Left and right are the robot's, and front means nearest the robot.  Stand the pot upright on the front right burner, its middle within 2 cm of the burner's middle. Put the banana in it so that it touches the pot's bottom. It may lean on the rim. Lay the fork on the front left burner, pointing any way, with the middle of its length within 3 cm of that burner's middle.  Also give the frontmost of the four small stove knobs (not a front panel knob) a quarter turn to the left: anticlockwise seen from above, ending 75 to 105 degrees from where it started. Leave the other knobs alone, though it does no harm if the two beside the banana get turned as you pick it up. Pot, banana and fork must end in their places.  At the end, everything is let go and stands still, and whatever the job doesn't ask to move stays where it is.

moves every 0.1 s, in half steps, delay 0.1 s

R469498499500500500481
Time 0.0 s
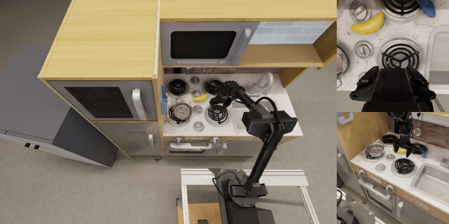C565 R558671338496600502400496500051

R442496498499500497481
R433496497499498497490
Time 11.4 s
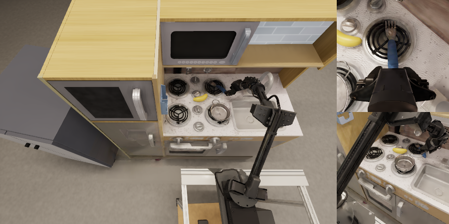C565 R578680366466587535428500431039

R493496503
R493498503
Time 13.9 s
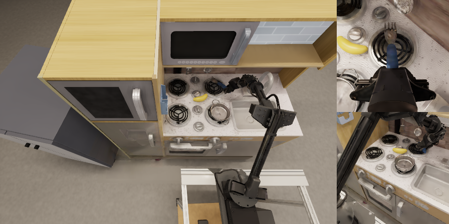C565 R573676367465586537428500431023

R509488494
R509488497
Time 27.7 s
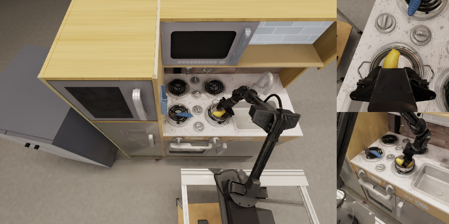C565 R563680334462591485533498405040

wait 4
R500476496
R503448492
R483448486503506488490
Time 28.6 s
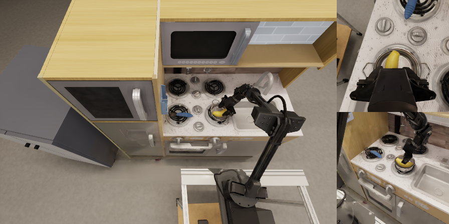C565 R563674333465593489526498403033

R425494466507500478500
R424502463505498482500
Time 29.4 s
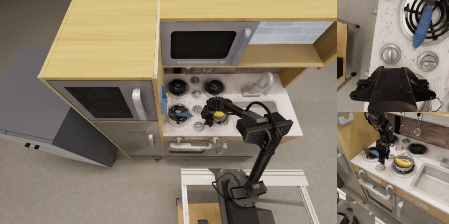C565 R542678322489599496516498401030

R474524478504498486500
R475520479502496489500
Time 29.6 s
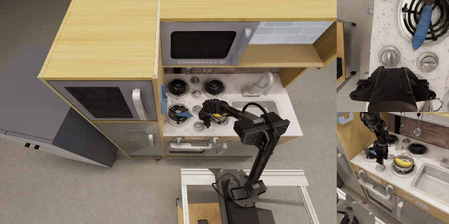C565 R540680322494600500513501401030

R482518484499498490500
R489518488499496494500
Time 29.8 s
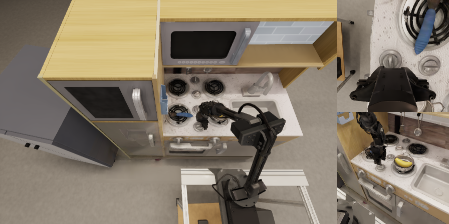C565 R538681321497600501513501401030

R494518491
R498518492
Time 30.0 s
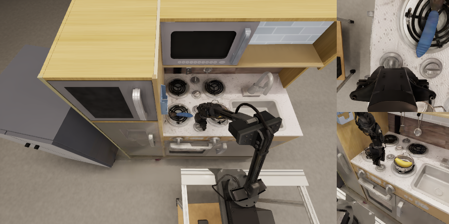C565 R537683320498600501513501401030

R498518492
R498518492
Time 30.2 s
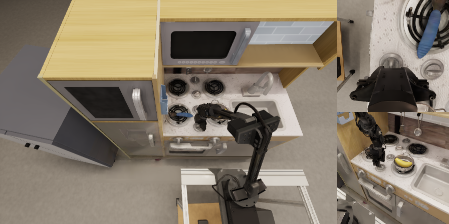C565 R537684320498600501513501401030

R497512493
R498506492498498499469
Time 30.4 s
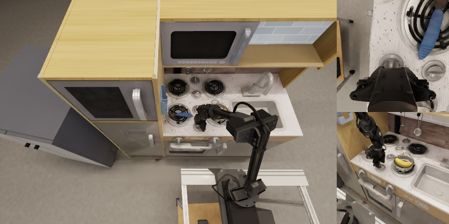C565 R537686320498600501513501401030

R499504494498498499469
R499502494498498499484
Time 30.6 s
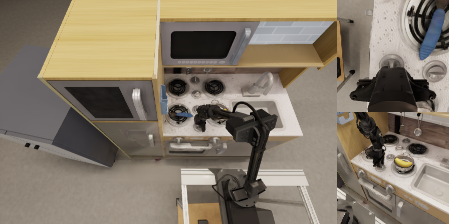C565 R537686320499600501513501401012

R498502496499498497492
R499502497499498497491
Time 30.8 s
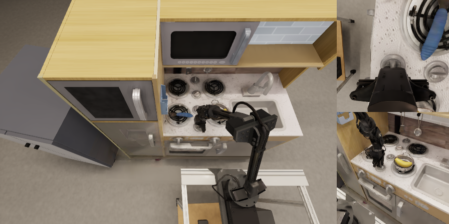C565 R537686319499600500514500401009

R499502494498498499491
R500502493
R499502494
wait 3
R498500499500474500491
R498500499500448500491
R499502497500422500491
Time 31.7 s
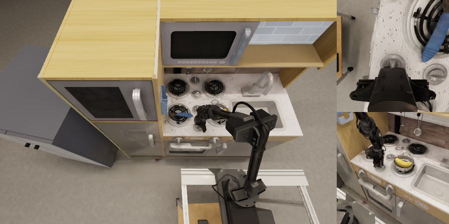C565 R537686319499600500526501403009

R498500499500406500491
R498500499500402500491
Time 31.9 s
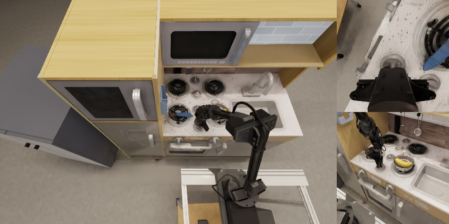C565 R537686320499600500556501417009

R499500497500398500491
R499500497500400500491
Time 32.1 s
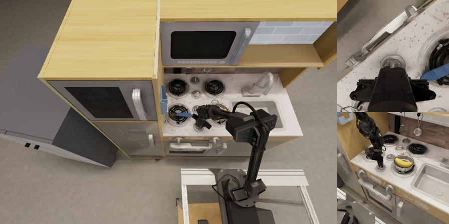C565 R537686320499600501583501444009

R499500497498402499491
R500500496498422499491
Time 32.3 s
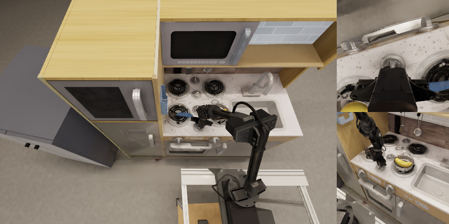C565 R537686320499600501598501479009

R499500497500442500491
R499500497500470500491
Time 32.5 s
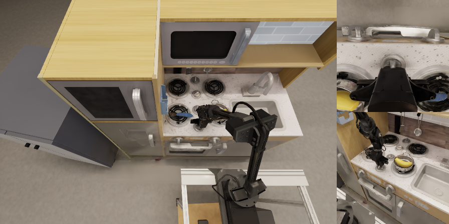C565 R537686320500600501600500506009

R502500497498492499491
hold
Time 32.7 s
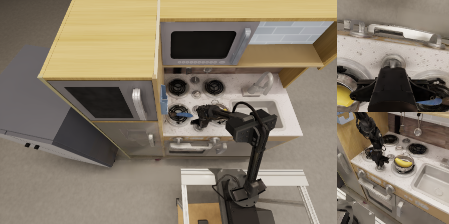C565 R537686320500600501599500513009

hold
R501500498500498500514
R501500498500498500513
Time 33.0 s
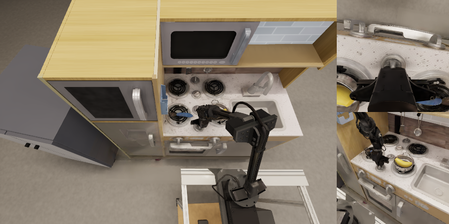C565 R537686320500600501599500514010

R501500498500500500510
hold
